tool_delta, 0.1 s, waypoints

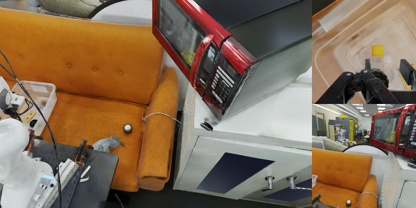R -819 1169 589, -8 97 -21, -73 9 68, 48. Camera 1339, 0 85 52, 100 0 0

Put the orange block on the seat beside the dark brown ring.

R498500539500500500499
